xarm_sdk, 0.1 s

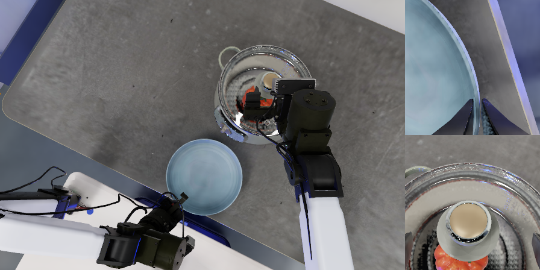R 453 -81 227, 68 33 -66, 44 -90 0, 88. L 130 20 85, 44 -15 -89, -82 35 -46, 4. Camera 205 -20 796, 16 8 -98, 43 -90 0
right.set_servo_cartesian([453.2, -81.4, 226.8, -179.8, -48.9, 25.9])
right.set_gripper_position(850)
left.set_servo_cartesian([129.5, 20.0, 85.4, -152.6, 1.6, -112.1])
left.set_gripper_position(39)

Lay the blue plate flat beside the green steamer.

right.set_servo_cartesian([453.2, -81.4, 226.9, -179.9, -48.9, 25.9])
left.set_servo_cartesian([147.0, 77.3, 80.6, -152.4, 1.1, -106.5])
left.set_gripper_position(0)
